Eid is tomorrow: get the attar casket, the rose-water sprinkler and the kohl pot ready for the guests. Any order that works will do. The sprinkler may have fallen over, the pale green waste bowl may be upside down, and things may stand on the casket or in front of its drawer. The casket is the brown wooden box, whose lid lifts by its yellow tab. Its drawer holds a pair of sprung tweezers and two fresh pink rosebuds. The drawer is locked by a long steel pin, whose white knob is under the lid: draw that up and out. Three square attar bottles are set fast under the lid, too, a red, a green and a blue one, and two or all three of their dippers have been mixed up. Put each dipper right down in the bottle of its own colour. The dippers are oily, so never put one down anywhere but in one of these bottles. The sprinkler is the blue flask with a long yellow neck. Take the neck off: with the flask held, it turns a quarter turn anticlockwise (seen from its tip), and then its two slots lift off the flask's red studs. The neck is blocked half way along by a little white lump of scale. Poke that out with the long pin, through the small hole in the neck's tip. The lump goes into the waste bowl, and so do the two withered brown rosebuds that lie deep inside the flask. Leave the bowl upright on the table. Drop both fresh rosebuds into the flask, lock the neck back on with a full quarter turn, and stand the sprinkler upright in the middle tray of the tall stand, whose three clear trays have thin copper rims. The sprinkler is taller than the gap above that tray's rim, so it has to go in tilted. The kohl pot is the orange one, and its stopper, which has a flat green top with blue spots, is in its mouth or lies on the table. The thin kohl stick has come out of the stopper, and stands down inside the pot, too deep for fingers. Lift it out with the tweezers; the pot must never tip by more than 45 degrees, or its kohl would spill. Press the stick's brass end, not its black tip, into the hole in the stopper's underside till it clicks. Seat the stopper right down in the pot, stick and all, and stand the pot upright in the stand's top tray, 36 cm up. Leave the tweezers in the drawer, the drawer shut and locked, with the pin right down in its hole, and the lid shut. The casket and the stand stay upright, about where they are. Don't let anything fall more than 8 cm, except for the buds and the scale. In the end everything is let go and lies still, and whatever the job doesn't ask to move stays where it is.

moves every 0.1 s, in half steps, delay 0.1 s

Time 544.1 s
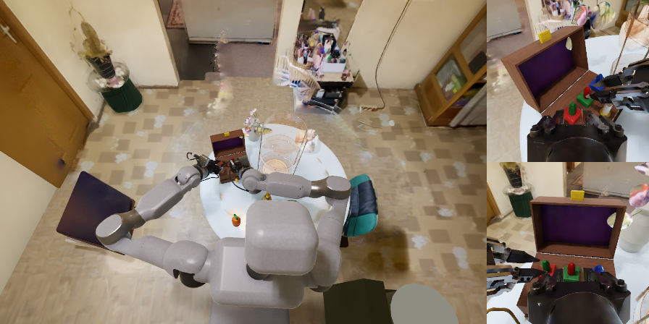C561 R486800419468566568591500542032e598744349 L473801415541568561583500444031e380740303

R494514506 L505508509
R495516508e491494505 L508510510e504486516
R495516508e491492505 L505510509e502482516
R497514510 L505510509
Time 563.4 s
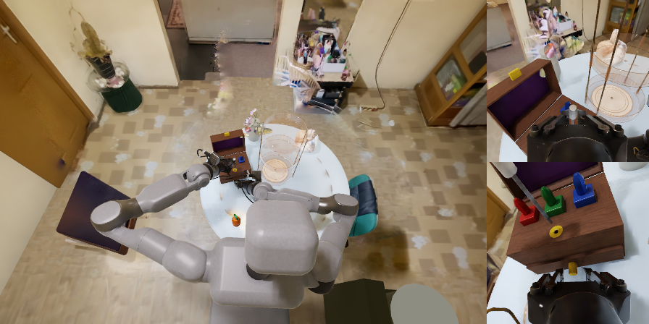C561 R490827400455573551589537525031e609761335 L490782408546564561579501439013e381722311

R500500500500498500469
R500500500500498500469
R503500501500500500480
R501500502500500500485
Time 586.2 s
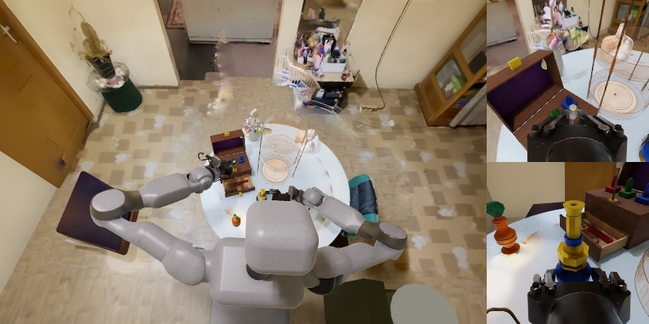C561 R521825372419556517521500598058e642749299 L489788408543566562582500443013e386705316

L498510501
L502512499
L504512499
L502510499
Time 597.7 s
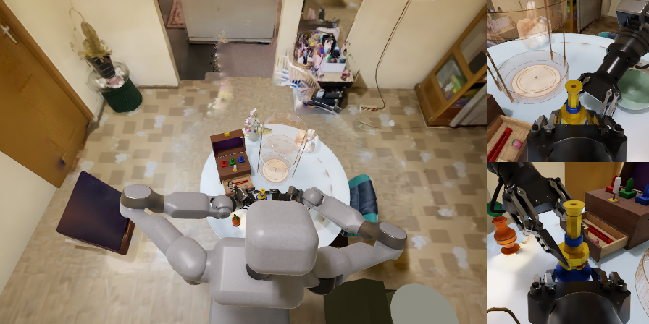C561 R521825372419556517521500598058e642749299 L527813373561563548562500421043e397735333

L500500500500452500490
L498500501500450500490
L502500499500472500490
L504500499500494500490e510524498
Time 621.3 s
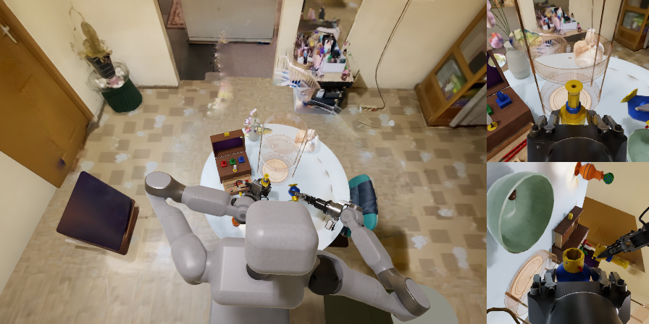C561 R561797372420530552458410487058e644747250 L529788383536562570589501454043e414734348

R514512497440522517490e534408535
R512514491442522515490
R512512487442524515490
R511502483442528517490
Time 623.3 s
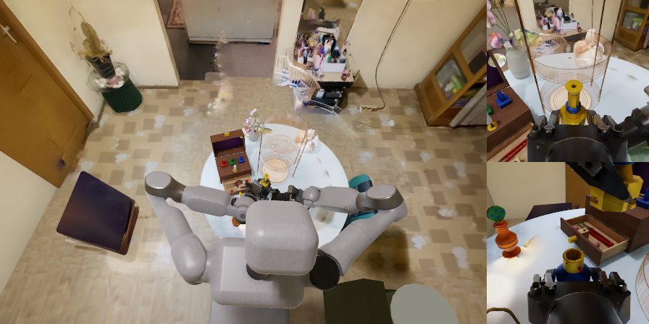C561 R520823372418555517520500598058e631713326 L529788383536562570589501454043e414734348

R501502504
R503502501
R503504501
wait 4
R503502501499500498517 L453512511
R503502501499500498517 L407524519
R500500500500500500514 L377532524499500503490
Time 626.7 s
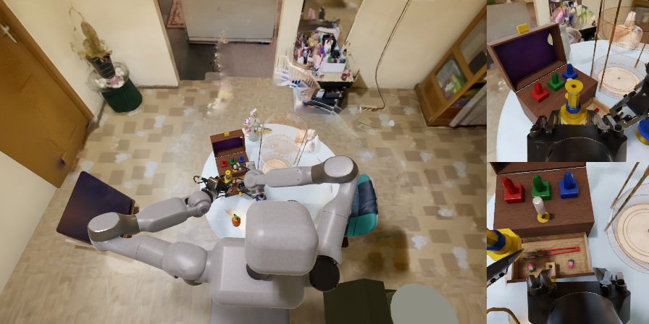C561 R505815388490594532597503522073e591700352 L483800392536563569588501453043e378727301

R499500498501500502460
R500500500500500500460
R500500500500500500479
R500500500500500500490
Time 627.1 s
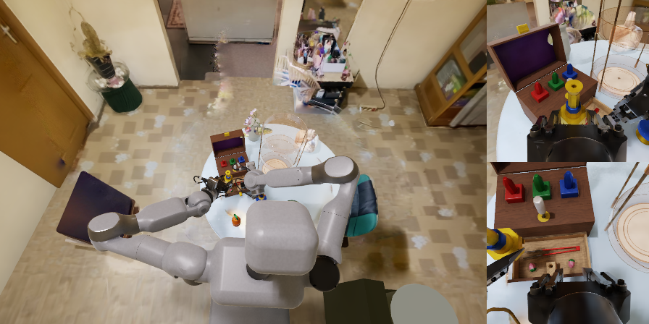C561 R505815387490594532597503522025e591701352 L483800392536563569588501453043e378727301

hold
hold
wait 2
R499516503500504500500
R498532507501506502500
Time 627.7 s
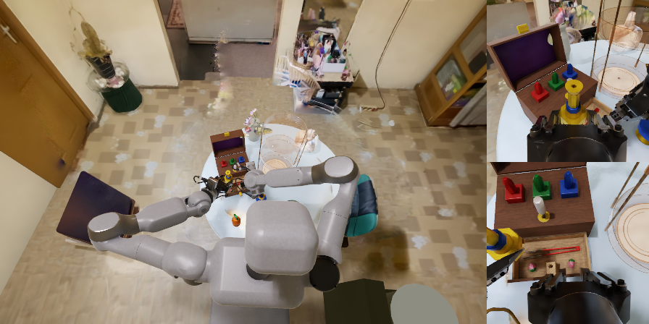C561 R505816387490594532598504521023e591703352 L483800392536563569588501453043e378727301

R499538509e510564509
R502532510500504500500e517572506
R498526505
R498514505
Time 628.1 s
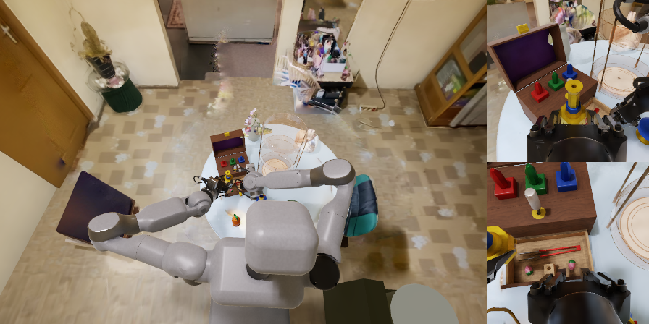C561 R505823389490594532598504519023e593712353 L483800392536563569588501453043e378727301

R498510507e511538500
R498512507e513548500
R499516504
R500514506
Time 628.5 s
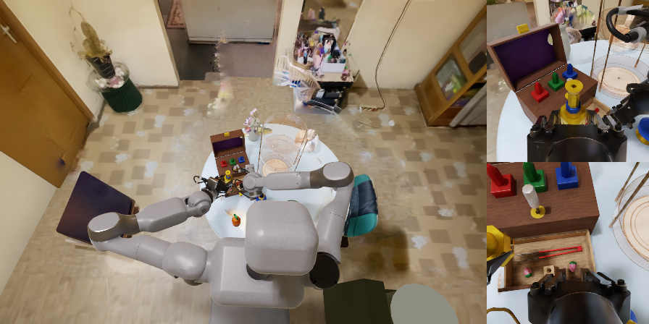C561 R504825390490594533598504519023e594718353 L483800392536563569588501453043e378727301

R500514506
R499512504e504528499
R501508502e506526498
R502504499
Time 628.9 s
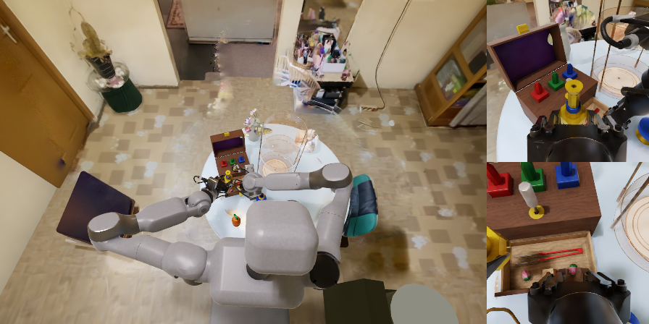C561 R504827391490594533598504519023e594721354 L483800392536563569588501453043e378727301

hold
hold
hold
R503502501499500498486
R503502501500500500486
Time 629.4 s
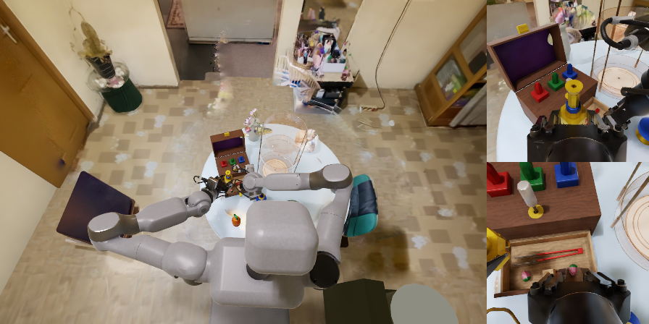C561 R504827391490594533598504519019e594722353 L483800392536563569588501453043e378727301

R500500500500500500491
hold
hold
hold
R499500498500500500506
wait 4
R501474497
R502446493
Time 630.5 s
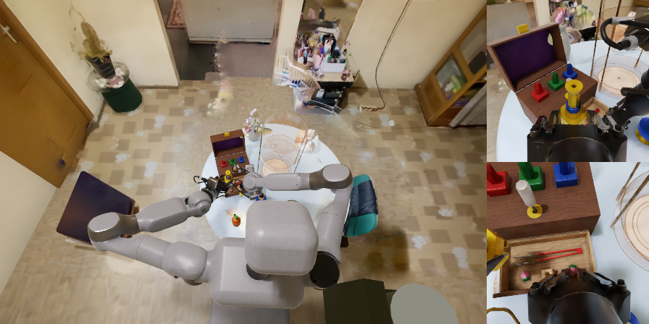C561 R505826390491594532598503518013e596721353 L483800392536563569588501453043e378727301

R509422488515496505500
R519416482527492509500e566478470
R528432464536486512500e582490457
R528448460542482517500
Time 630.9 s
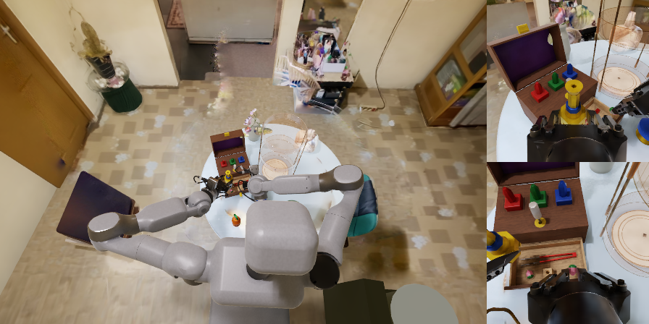C561 R508810389484586549597505523013e605717348 L483800392536563569588501453043e378727301

R534468452543482514500
R536478453543484514500
R535494449542482515500
R537504450542482515500
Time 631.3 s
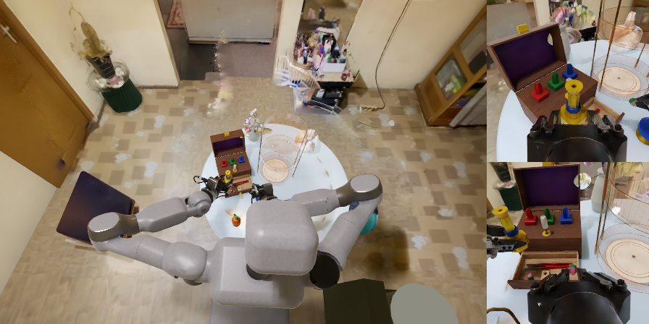C561 R515803382467561572593505537013e620720338 L483800392536563569588501453043e378727301

R542510451542484515500
R543514455541486513500
R540536464534488511500e516544479
R537556472529492509500e498552494
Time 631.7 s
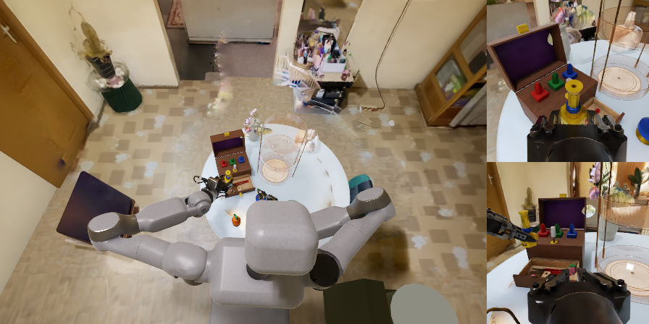C561 R521803374453532582587502549013e628728330 L483800392536563569588501453043e378727301

R523542487516496503500
R511526496
hold
hold
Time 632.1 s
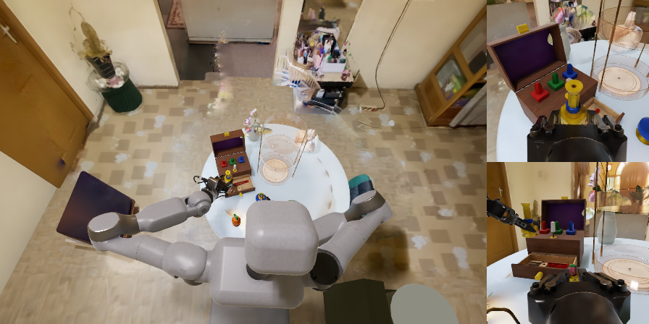C561 R524809372451526583586500551013e628733329 L483800392536563569588501453043e377727300

hold
R501498502500500500515 L472500523500502500490
R500498500500500500515 L444500546
R500498500502500499511 L416498567
L420496565503498501490
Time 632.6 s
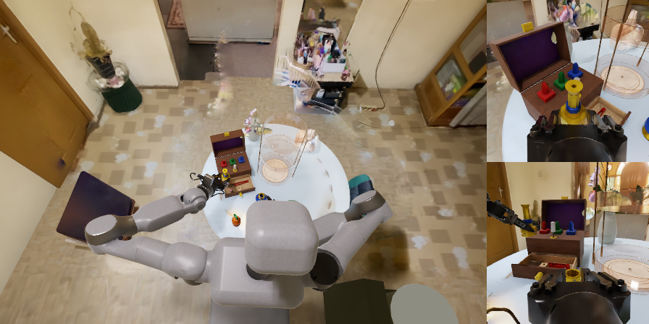C561 R524808372451525583586500551027e628732329 L475801398538563568587500451043e377726297

R504482492497500499500 L447496543
R507462485e515464488 L476496522
R473468497479498490500 L498496505
R438488512460496478500 L499494504
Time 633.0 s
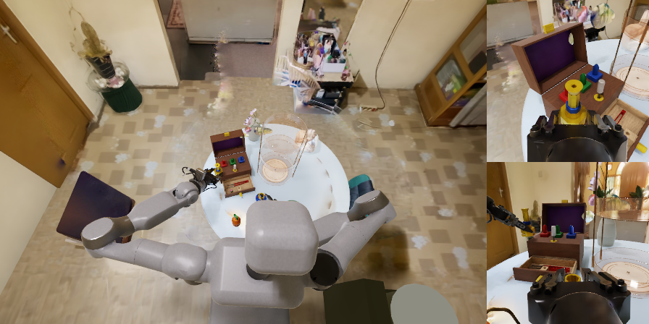C561 R525807371454535581587500549027e627726331 L469801403537563568587501451043e376725295

R410474522458492479500 L498494505
R410480522458494479500 L498496505
R412488528458494477500 L499498503
R412492532458494477500
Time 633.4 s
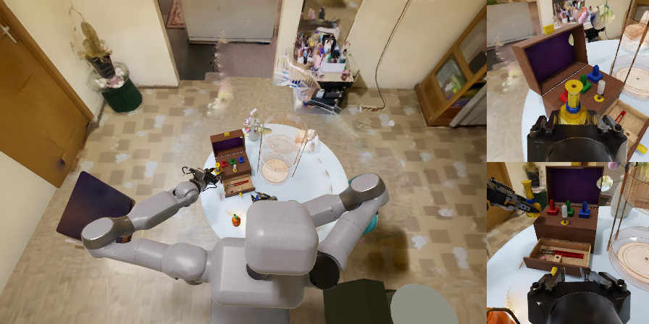C561 R508807373460568561585503553027e614711341 L469800403537563568587501451043e376725295

R414506540460496478500
R420522542460496478500
R424538543460498476500
R422540548460500476500
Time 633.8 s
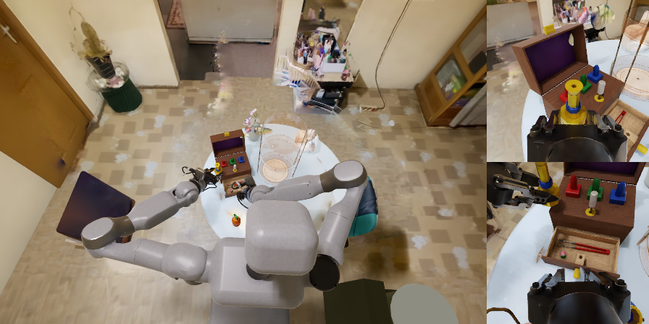C561 R492812378472590533583505555027e596705351 L469800403537563568587501451043e376725295

R453524534476502487500
R485504529e481516507
R505502507e504512501
hold
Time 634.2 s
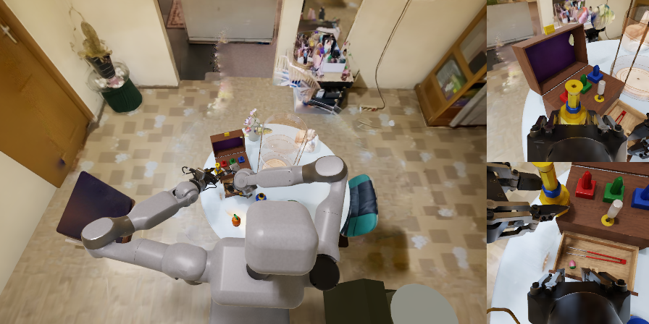C561 R485815382477595523584507553027e584707355 L469800403537563568587501451043e376725295

R503500503
hold
hold
hold
hold
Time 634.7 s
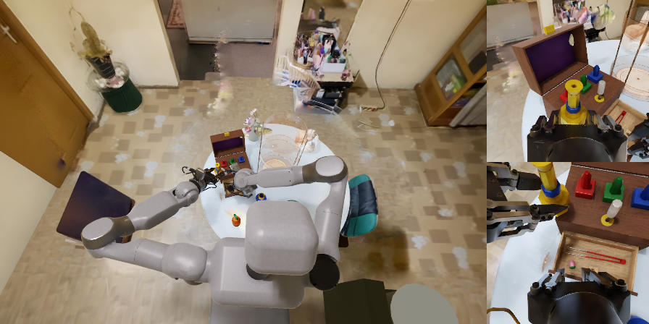C561 R486815382478595524584507553027e585708355 L469800403537563568587501451043e376725295

hold
R499516503500490500496
R498530505501482502500
R501524504501490502500
R501520504500496500500
R495520504
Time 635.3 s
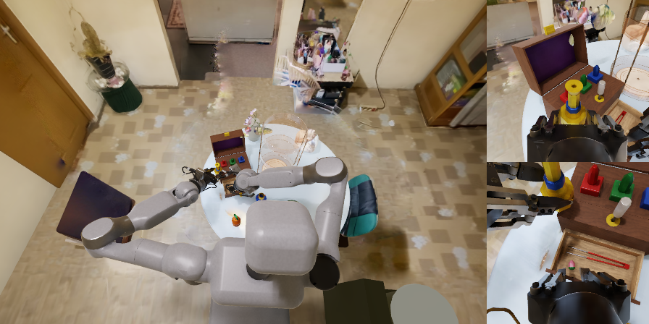C561 R485819383475594523579507561024e585710355 L469800403537563568587501451043e376725295

R495524504500498500500
R496514501
R496512501
R494514502
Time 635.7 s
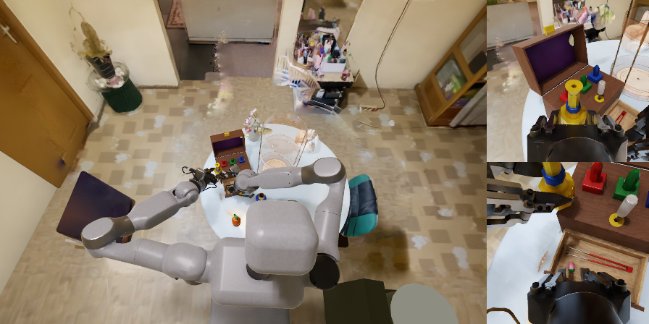C561 R485823384474594523579507561024e584712356 L469800403537563568587501451043e376725295

R494516502
R494516502
R494516502
R498510501e490496502
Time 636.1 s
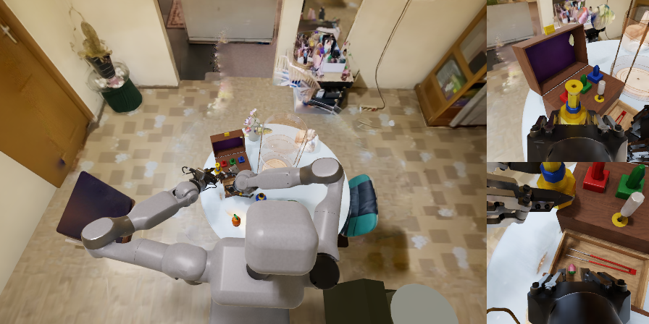C561 R484826384474594522579507561024e583713356 L469800403537563568587501451043e376725295

Re494492500
hold
hold
hold
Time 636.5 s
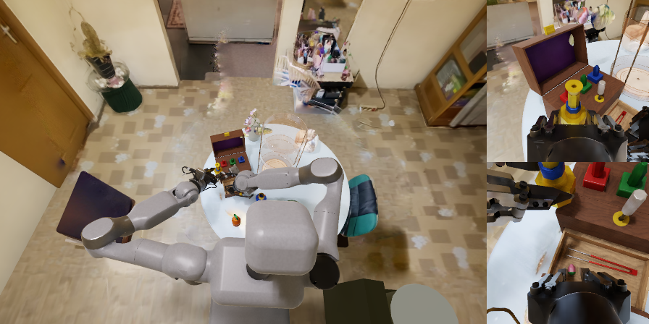C561 R484826384474594522579507561024e582713356 L469800403537563568587501451043e376725295

R497500499500498500486
R499500498500498500486
R500500500500500500490
hold
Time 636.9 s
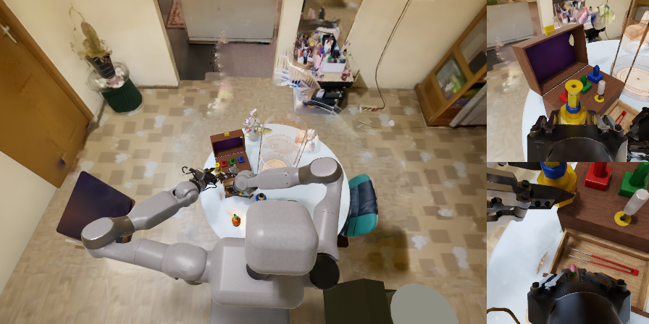C561 R484826384474594522578507562013e582712356 L469800403537563568587501451043e376725295

hold
hold
R500500500500500500506
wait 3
R503474497
R505448496
R521426492509500507500
R538418486520500514500
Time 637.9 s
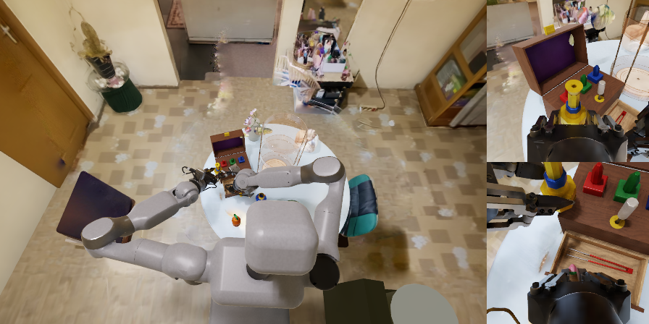C561 R485817384473593525579507561013e589709354 L469800403537563568587501451043e376725295

R559436474531498521500
R564452466537496527500
R575476456536496528500
R573482454536496529500
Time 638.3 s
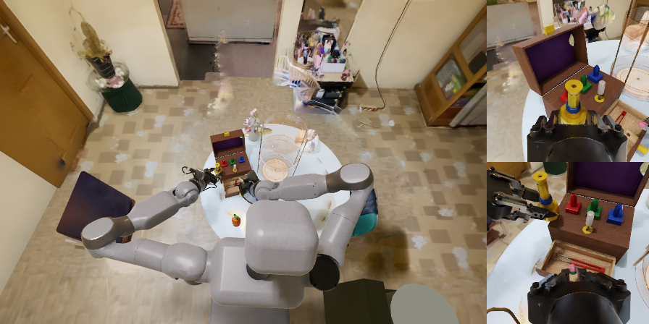C561 R498805383457576549577503563013e610708343 L469800403537563568587501451043e376725295

R575494454536498529500
R573504454536498528500e590546420
R574510458534498528500e578550421
R577512466536500528500
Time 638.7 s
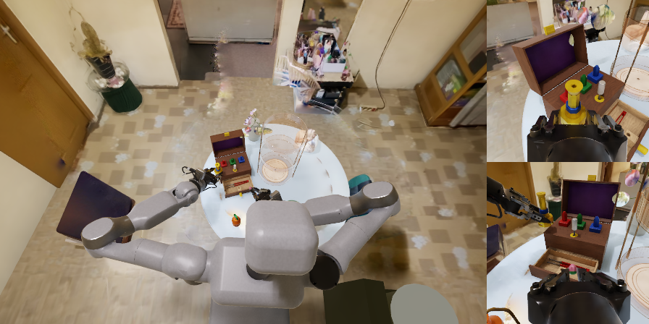C561 R513802376441546567575501566013e630717328 L469800403537563569587501451043e376725295

R571536472530502523500
R563558479524502519500
R540544492512502509500
R520526497
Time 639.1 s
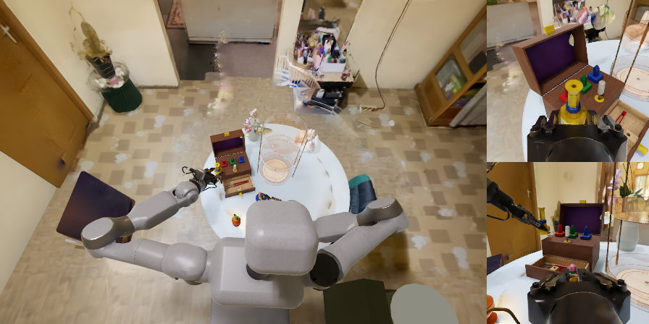C561 R524809372437525573576499566013e637726319 L469800403537563569587501451043e376725295

hold
hold
R501500502500500500540 L537500467
R501500502500500500540 L575500432
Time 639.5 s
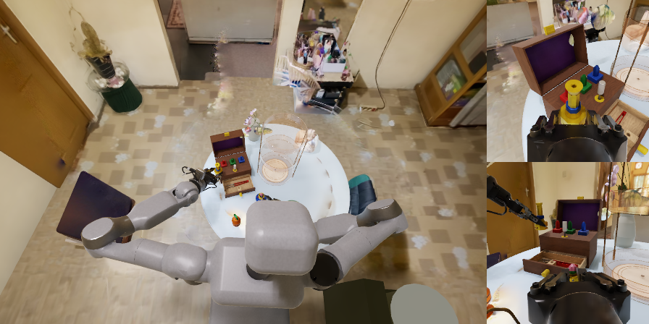C561 R524809372437525573576499565022e637728319 L469799403535562570588503453043e376725297

R500498500500500500540 L608504405497502497490
R501500502500502500532 L607510403
R504484494500500500520 L606514404495502498490
R508466487500498500510 L603520403
